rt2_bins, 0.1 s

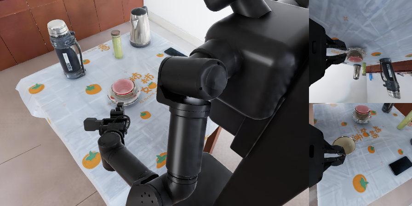R 300 -272 105, 27 26 -93, -32 -88 -34, 2. L 399 196 119, 66 -56 -50, 38 -32 87, 13. Camera -212 527 909, 50 -44 -75, -67 -75 0

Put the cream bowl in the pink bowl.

0 135 136 132 129 127 128 255 128 128 128 128 128 128 220
